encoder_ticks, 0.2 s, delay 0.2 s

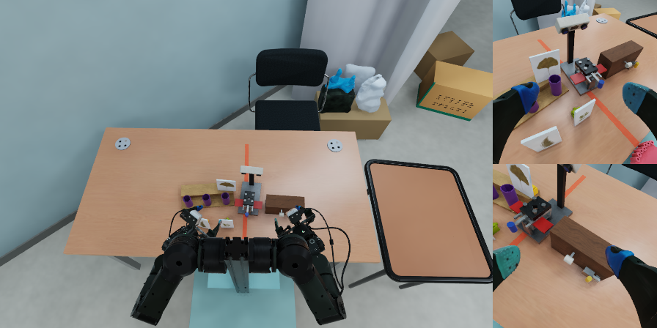R joints -43 32 12 115 17 23 -5, 225 -183 201, 79 39 -47, 50 -86 13, 92. L joints 47 -31 -9 119 -21 -27 -2, 208 125 230, 75 -58 -30, -60 -80 3, 92. Camera -179 -37 1311, 50 2 -87, 1 -100 -1
1561,2410,2184,3360,2237,2305,1987,92,2584,1690,1940,3407,1806,1736,2022,92

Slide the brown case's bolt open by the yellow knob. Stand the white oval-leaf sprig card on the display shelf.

1590,2377,2161,3338,2253,2261,1907,38,2581,1753,2003,3452,1832,1840,2154,85
